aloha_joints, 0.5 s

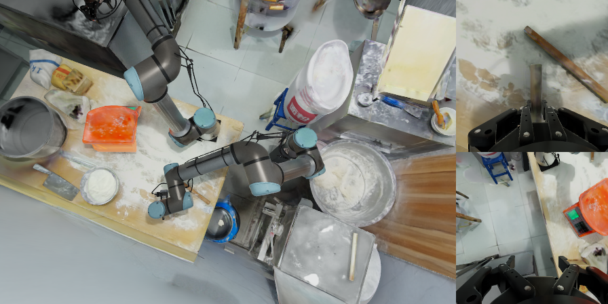R joints -44 -71 52 -70 -90 -21, -326 -801 439, 0 0 -100, 92 -39 0, 88. L joints 29 -41 60 -110 -90 -78, 495 -364 58, 0 -1 -100, -28 96 0, 24. Camera 350 -71 1379, -16 -3 -99, -20 98 0
[0.505, -0.708, 1.053, -1.919, -1.579, -1.355, 0.27, -0.763, -1.237, 0.900, -1.230, -1.575, -0.358, 1.00]

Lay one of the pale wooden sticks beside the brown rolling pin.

[0.378, -0.625, 0.932, -1.877, -1.572, -1.354, 0.00, -0.763, -1.237, 0.900, -1.230, -1.575, -0.358, 1.00]
